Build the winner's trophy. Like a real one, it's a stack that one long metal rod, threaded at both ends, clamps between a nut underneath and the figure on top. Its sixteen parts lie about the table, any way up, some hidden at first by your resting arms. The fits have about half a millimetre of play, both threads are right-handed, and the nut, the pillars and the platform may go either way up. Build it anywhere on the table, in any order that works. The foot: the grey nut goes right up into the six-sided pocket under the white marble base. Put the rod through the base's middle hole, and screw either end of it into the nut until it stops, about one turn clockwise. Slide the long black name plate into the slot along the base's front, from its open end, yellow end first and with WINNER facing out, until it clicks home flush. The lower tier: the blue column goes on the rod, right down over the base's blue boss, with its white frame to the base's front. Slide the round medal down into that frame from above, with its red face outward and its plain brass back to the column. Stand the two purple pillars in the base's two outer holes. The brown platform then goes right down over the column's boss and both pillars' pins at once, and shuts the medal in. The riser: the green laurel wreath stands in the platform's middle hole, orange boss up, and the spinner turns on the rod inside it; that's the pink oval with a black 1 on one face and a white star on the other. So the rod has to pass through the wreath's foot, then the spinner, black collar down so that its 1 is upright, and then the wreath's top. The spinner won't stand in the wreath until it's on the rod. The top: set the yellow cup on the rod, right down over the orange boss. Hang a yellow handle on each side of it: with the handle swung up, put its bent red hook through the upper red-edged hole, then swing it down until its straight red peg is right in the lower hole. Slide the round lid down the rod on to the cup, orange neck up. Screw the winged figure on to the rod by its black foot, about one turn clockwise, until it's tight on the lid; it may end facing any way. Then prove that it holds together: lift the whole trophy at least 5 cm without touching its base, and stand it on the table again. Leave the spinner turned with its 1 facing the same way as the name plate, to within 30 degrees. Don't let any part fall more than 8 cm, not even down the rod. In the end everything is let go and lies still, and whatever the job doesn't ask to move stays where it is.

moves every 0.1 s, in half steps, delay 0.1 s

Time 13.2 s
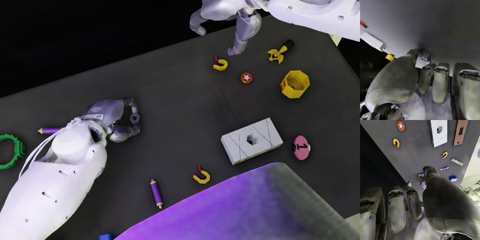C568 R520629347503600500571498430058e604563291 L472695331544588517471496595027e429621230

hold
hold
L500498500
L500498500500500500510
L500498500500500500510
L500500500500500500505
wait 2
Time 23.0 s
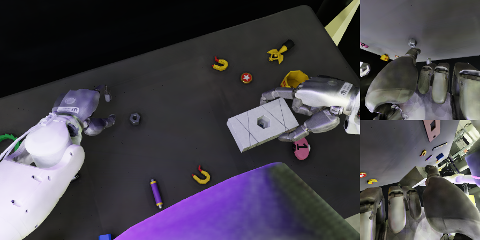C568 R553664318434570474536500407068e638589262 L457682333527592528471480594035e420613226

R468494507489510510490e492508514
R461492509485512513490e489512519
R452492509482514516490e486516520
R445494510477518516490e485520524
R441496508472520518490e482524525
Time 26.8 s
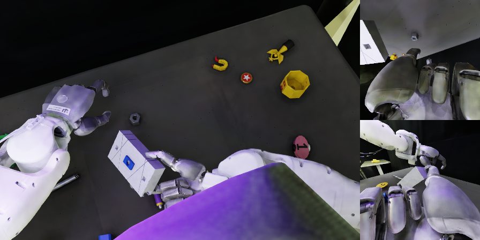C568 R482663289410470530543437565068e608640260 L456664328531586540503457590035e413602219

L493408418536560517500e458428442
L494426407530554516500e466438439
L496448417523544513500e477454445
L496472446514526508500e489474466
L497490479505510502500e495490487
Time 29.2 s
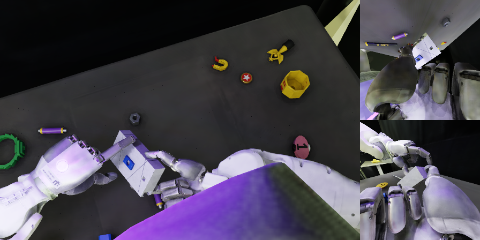C568 R482663289410470530543437565068e608640260 L468665298546577544544437564082e407598207

L503508503
L503506503
L503508503503500499500
L503508503
L504506502
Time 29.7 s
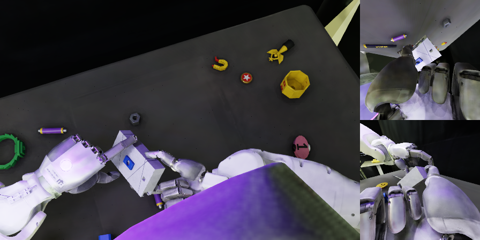C568 R482663289410470530543437565068e608640260 L468667299547576545544436563082e408600208

L504504502e502514496
L503506503e503514497
L502508501
L504506502
L503506503
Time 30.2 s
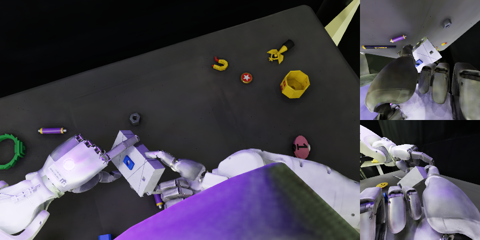C568 R482663289410470530543437565068e608640260 L469668300547576545544436563082e408602209

L505506504
L505506504
L503504503
L502504501
L504506502
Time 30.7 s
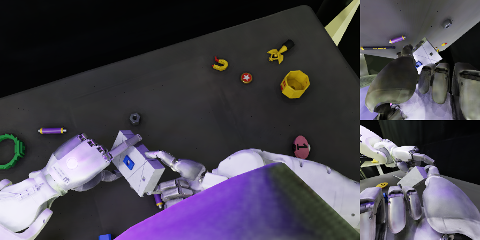C568 R482663289410470530543437565068e608640260 L470669300547576545544436563082e409603210

L503506503
L501504503500500500460e503512497
L502502501500500500460e502512495
L501502498500500500460
L500502500500500500460
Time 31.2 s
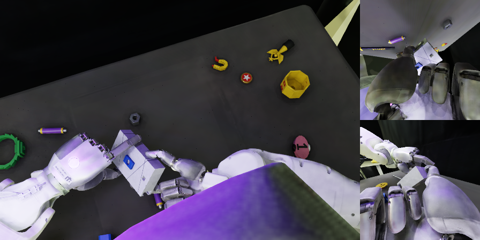C568 R482663290410470531543437564068e608640260 L471670301547576545544436563070e409604210

L500502500500500500460
hold
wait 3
R500500500500500500519
R500500500500500500519
R500500500500500500517
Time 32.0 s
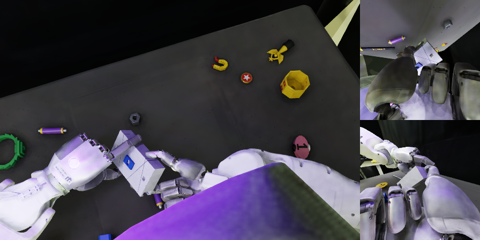C568 R482663289410470530543437565079e608640260 L470671301546576545544436563070e409604210

hold
hold
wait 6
R512504497498500505500
R522508495495500511500
R527510495495500511500
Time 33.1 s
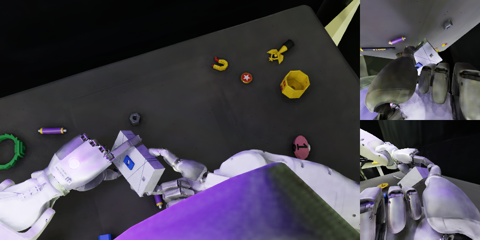C568 R484664289411467531546440566081e610639260 L470671301547576545544436563070e409604210

R524506504494500504500
R523506513495502498500e519478517
R523506517495502496500e519476522
R524504520497502497500
R522502519495504496500
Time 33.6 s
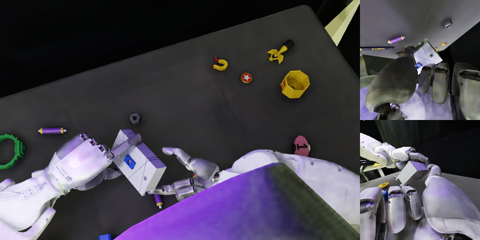C568 R490665292411468534546443568082e614636261 L471671301547576545544436563070e409604210

R521504516495502496500
R517504512497502497500
R515504516496502494500e510480518 L499498502497498501490
R514502522496502489500e512476523 L498496504497496503490
R514500526499502488500 L499494506497494503490
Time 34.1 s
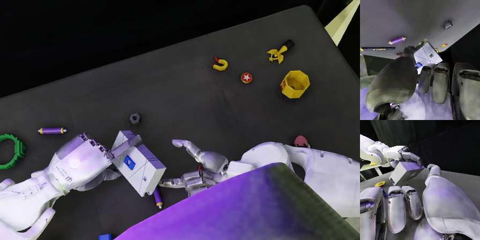C568 R495666297411475537545443569082e617632263 L470670301545577545543437564070e409604209

R513502524497502488500 L499494506497494503490
R513502524497502488500 L498494505497494503490
R512500521498502490500 L498496505497496503490
R511500520498502490500 L496492514490488507490
R511502520498502490500 L495484520486480511490
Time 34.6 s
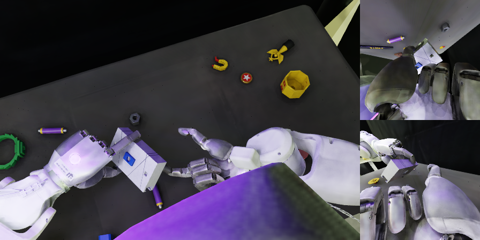C568 R498667302409486539540440570082e618628266 L470669303539581543541442571070e409602209

R510500518500502491500e506482516 L496484518489482510490
R506500507e504484515 L495488520489480510490e498496499
L494488524483476512490e500496504
L497490516488482508490
L498498519490482508490
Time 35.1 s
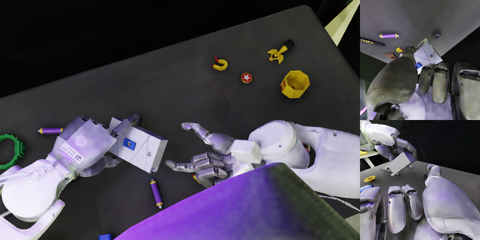C568 R499667304409489540538439570082e619626268 L468666309522590539530456585070e409600211

L495508522484476515490
L499502517489484510490
L500506515490486508490
L495514520486480511490
L498510519490482508490
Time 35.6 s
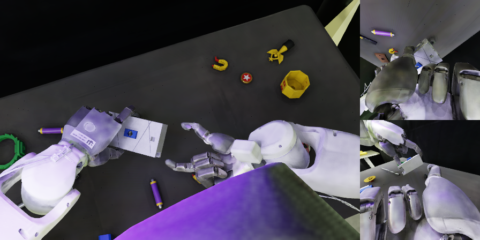C568 R499667304409489540538439569082e619626268 L467669313507595531519469593070e410600216

Re500490509 L498510519490482508490
Re499490511 L495516520486480511490
L499512517487484509490
L499512517487482509490
L495514520485478513490
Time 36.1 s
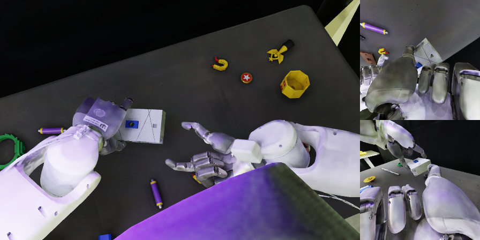C568 R499667305409489540538439569082e619625269 L466672318495598520504480598070e415602224

L499512517489482510490
L499512517489484510490
L496514518486484511490
L499512517489484510490
L500506509493490506490
